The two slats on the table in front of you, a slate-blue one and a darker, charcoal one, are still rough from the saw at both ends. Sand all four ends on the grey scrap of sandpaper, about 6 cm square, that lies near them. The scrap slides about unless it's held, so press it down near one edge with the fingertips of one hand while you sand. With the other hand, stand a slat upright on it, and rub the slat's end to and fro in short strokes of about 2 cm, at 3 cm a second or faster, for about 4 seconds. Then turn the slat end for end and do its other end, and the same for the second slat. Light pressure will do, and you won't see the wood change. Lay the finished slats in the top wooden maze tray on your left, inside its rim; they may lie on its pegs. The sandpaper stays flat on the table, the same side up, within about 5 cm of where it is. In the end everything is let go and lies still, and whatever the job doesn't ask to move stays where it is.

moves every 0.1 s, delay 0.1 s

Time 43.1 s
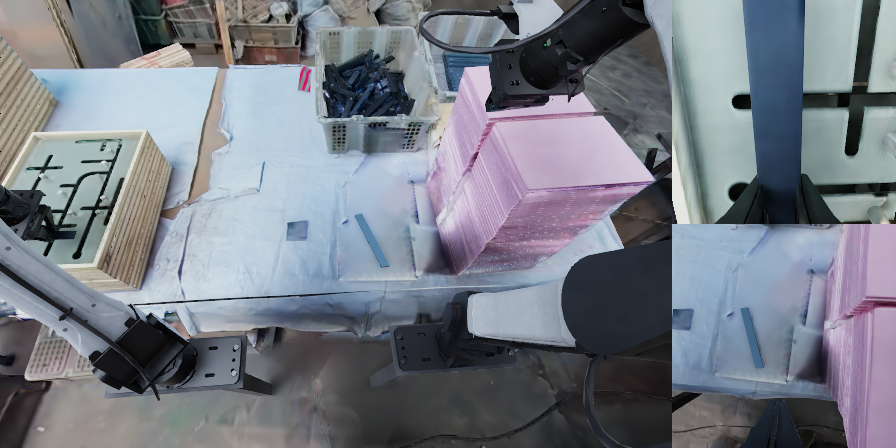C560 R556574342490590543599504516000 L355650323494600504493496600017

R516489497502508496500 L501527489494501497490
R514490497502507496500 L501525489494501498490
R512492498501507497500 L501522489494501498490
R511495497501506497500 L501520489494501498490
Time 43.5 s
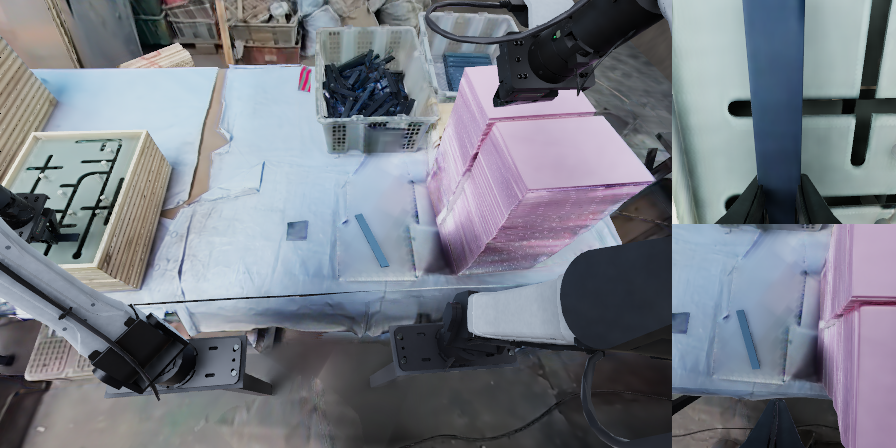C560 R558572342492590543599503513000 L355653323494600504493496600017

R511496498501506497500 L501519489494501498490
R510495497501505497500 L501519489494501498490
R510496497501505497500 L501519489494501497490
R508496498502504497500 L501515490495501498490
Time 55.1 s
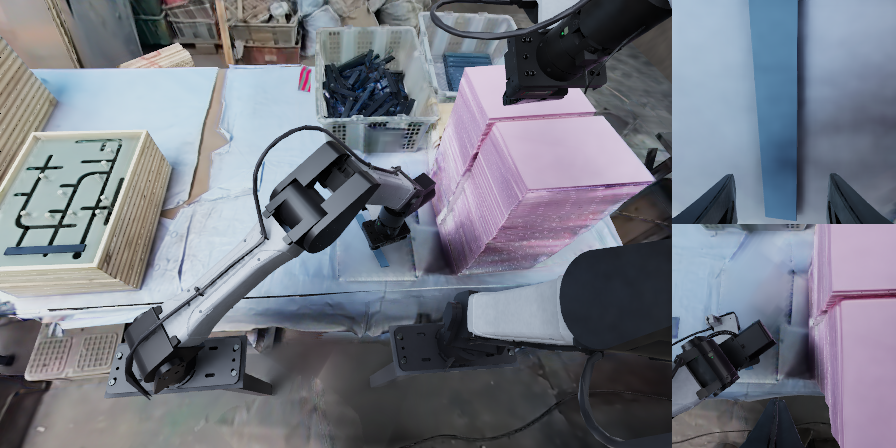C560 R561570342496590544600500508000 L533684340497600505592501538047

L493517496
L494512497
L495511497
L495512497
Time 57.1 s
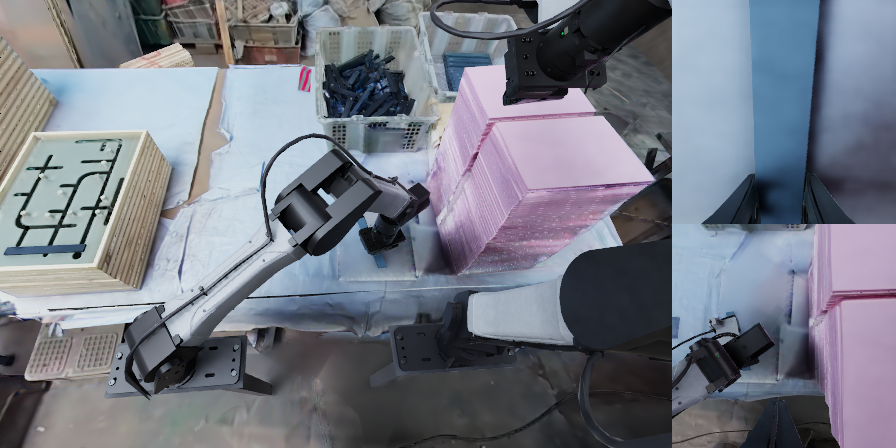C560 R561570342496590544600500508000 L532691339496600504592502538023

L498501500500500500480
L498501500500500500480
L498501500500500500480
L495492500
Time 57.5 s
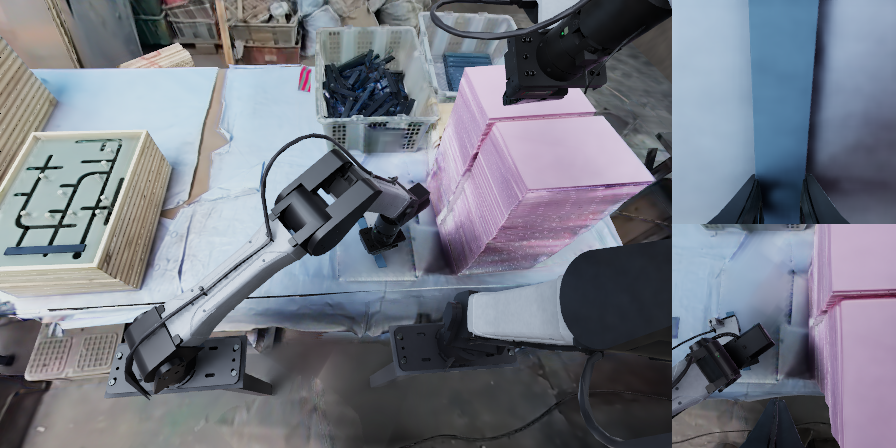C560 R561570342496590544600500508000 L532691339496600504592502538022

L492483501499500500490
L488476501495507497490
L487469503492513493490
L486461509490518487490
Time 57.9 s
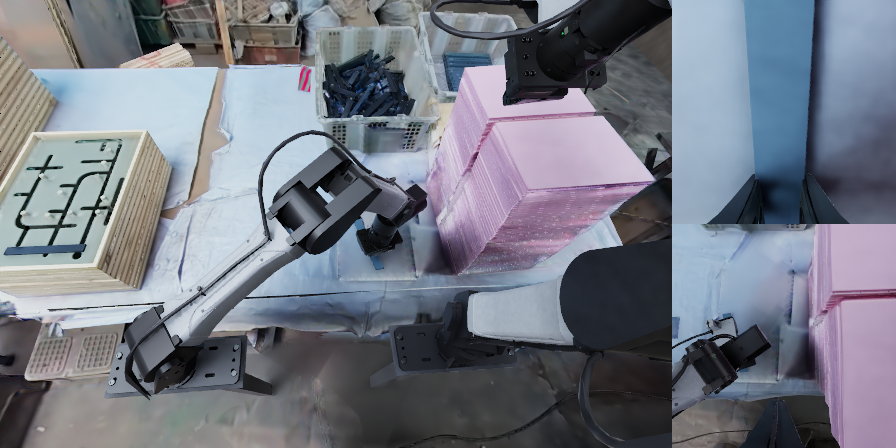C560 R561570342496590544600500508000 L529691338495600502593504536021

L487456512489521483490
R492510503501496501500 L487454513491523480490
R485519505501492501500 L487454511492524477490
R476531505499488502500 L487458509494522477490
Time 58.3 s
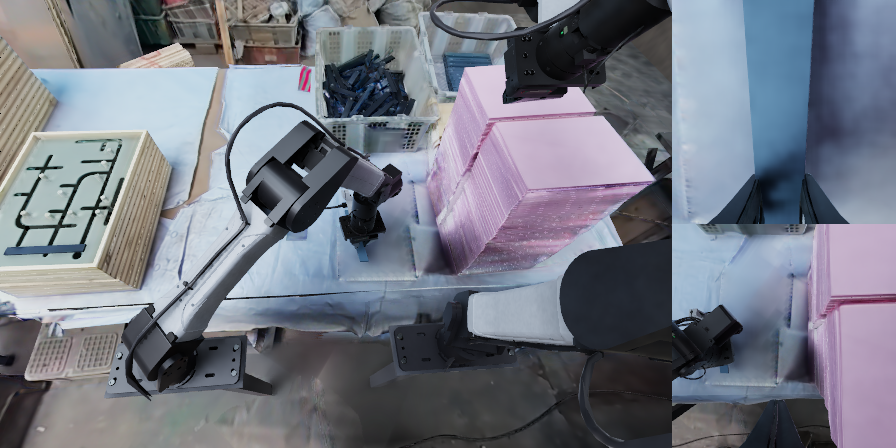C560 R560571343496589546600500509000 L519684340504599489598498521021

R470536503498484503500 L489462509497520478490
R468536503499483503500 L490464510499518478490
R476525499499487503500 L498469508500514482490
R475525499500487503500 L496468510502513482490
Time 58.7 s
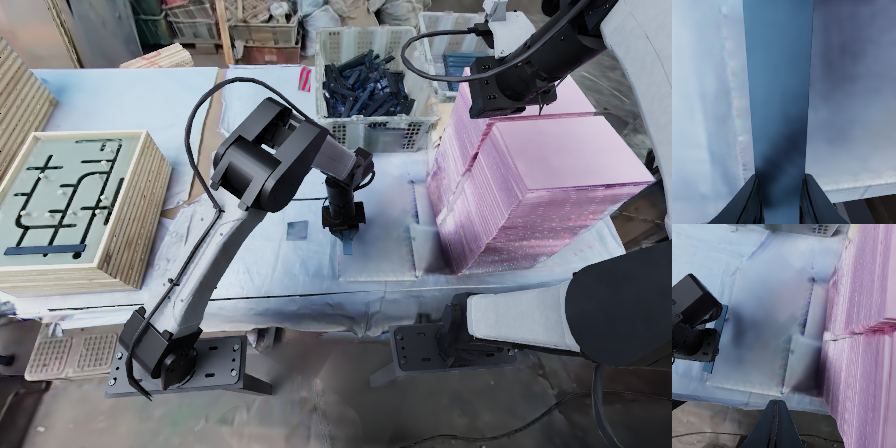C560 R553582346489589544598501522000 L511679342517597481598484507021

R472527502501486504500 L492468511503512480490
R467535502499483504500 L486465512503512479490
R476527498498487504500 L493468513504509482490
R476528498498487504500 L493469513505510481490
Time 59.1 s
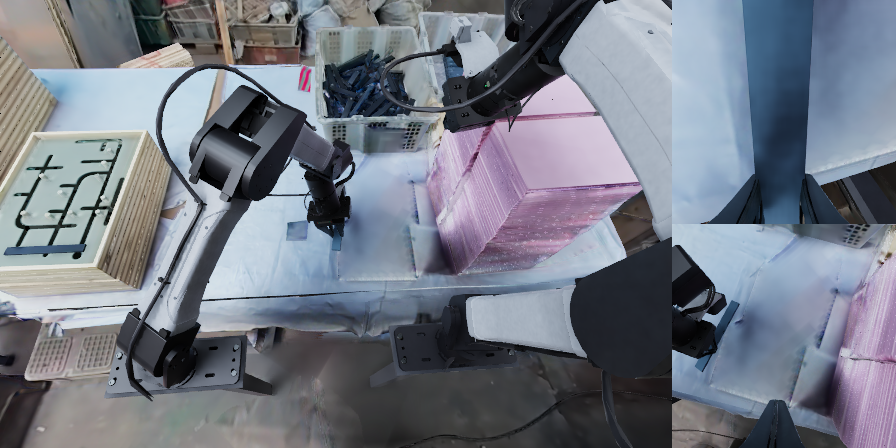C560 R546589349482588544594502534000 L505675343528594478596472499021

R473533502499486504500 L491469512506510480490
R467540502498484504500 L486467512507511478490
R475533498496487503500 L491469513507508482490
R476533497496487504500 L491469514509508481490
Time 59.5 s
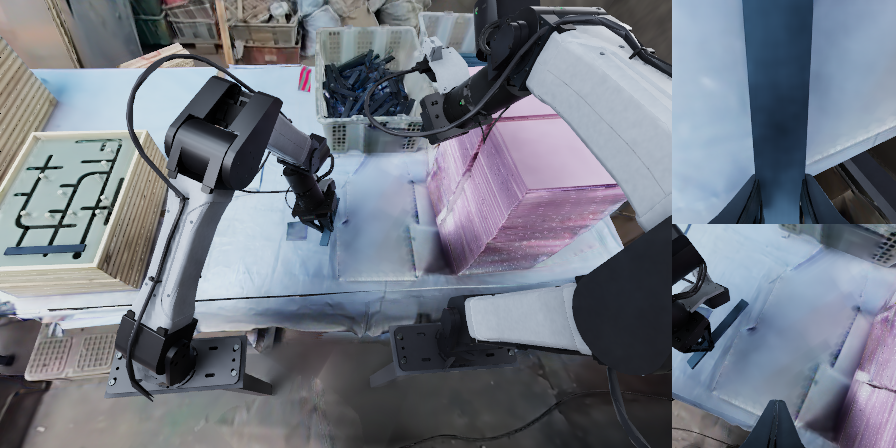C560 R539597351475587543589503545000 L498673345538590477591459493021

R473534500498486504500 L490470514510508480490
R468541500497484504500 L486469513511509478490
R475534495496488503500 L490471513510507482490
R476533495496488504500 L491470513512507482490
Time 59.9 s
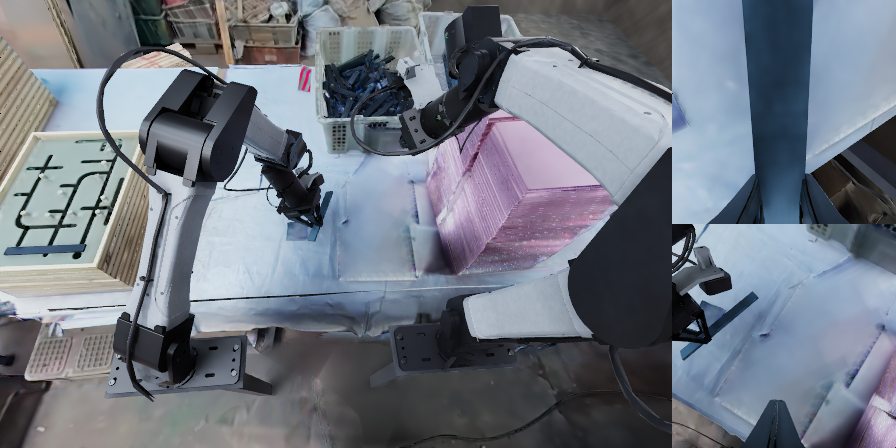C560 R532606354468586540583505556000 L492671347548585479585448486021

R474534498498486505500 L491470514514507481490
R469541499497484505500 L487469515515507480490
R476534493496487503500 L490471514512505483490
R476532492496487504500 L491472514514506483490
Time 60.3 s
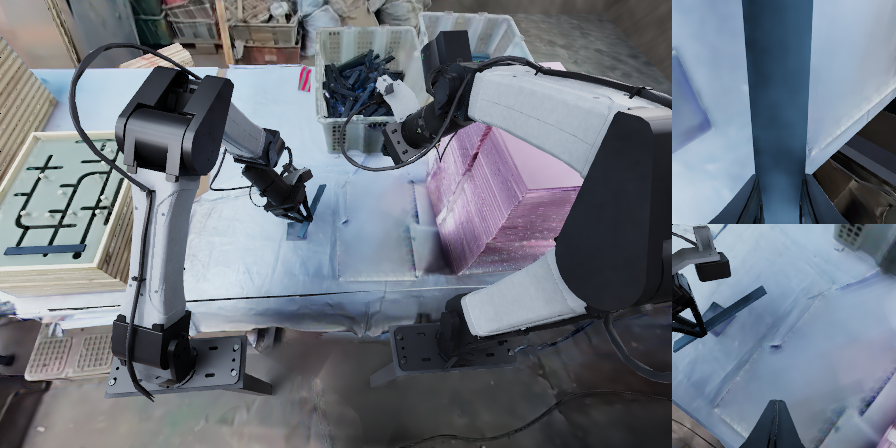C560 R525615357462585536576506565000 L486669349558580483577440479021

R474533496498486505500 L491471514516506483490
R469541496497484505500 L487471514517506481490
R477535490496488504500 L490472514515505484490
R477532490497487504500 L491472514516505485490
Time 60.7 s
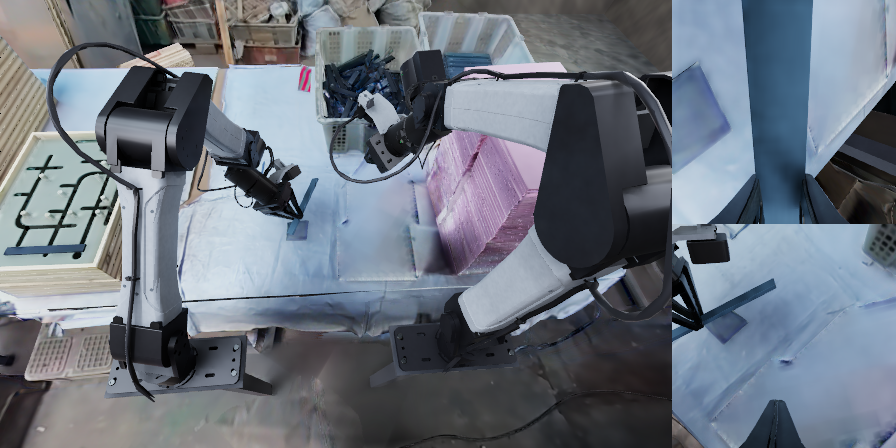C560 R518624359456584532568508573000 L480667351566575488570434472021

R475532494498486505500 L492473514518505484490
R470540495497484505500 L488473514519505483490
R478532491496488504500 L491473513516504486490
R477528492498487505500 L492474512517504486490
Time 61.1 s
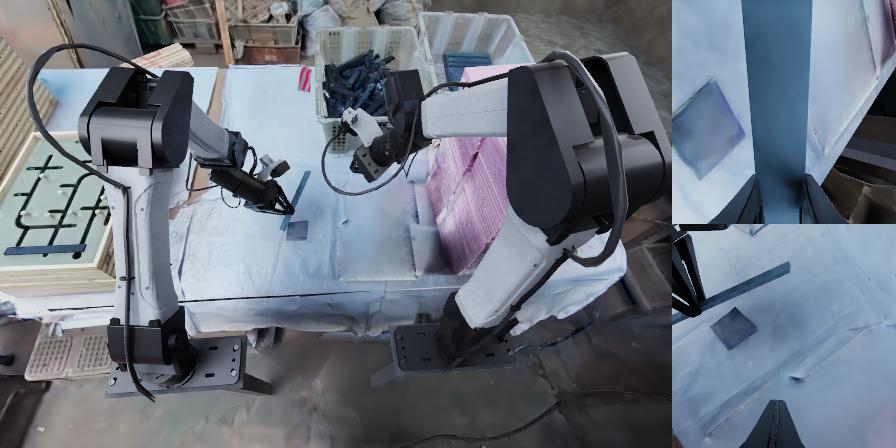C560 R511634361450583526559510580000 L475666353572569494562431463021

R474528496500486507500 L492476512519505486490
R470537496499484507500 L489476512520504485490
R477527494498487505500 L492478511517503487490
R475521498501487506500 L493480509516504487490
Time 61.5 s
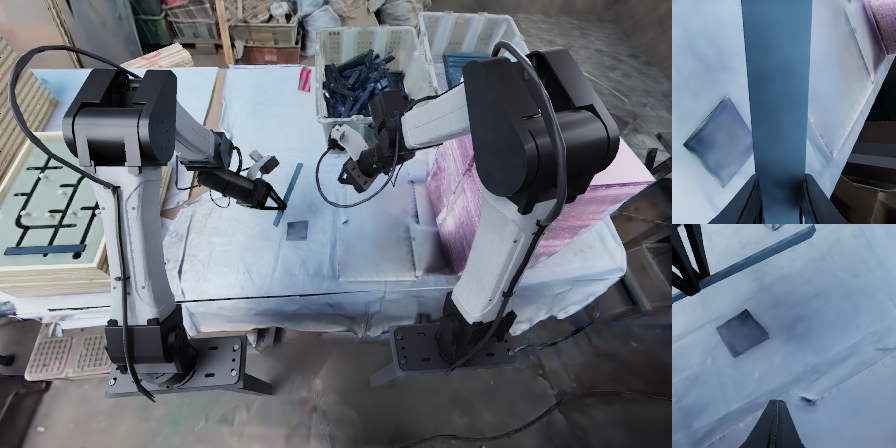C560 R505645361445581520549512586000 L470664356578563501556432452021

R471519505504486509500 L493481509518504487490
R467527505503484509500 L490482510520504486490
R476522497500487507500 L493485507515503488490
R475521497501486508500 L495488504515504488490
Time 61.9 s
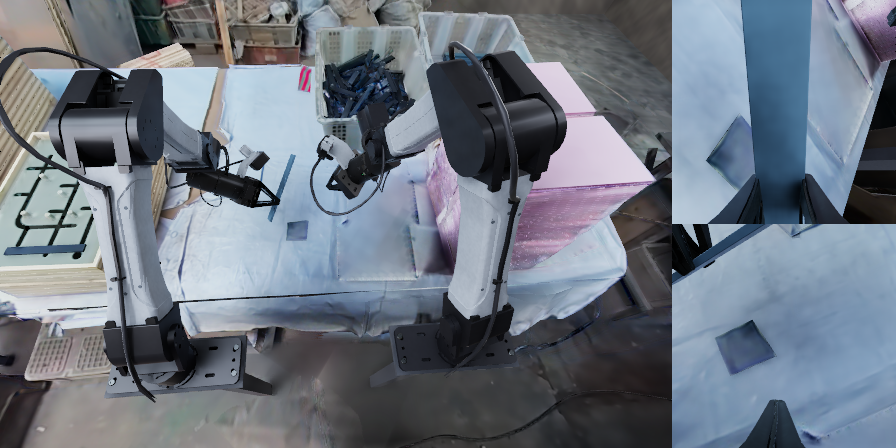C560 R498654363439578515538512592000 L467662359582557508550436442021

R472521502503485510500 L495490504517504488490
R468528503503483510500 L492490506519504487490
R469533497502482511500 L490490506520504487490
R469533498503481512500 L491489506522504487490
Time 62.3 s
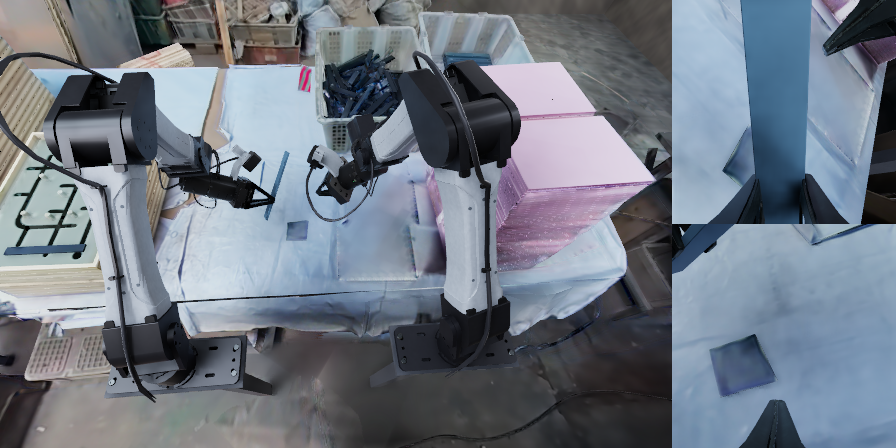C560 R491664365433574509526512596000 L464662360586550512544441432021

R472527497503482512500 L493488509522504488490
R473526496504482514500 L494487509524504487490
R474523496505482515500 L495488510524504487490
R477520494504483514500 L495487511523504488490
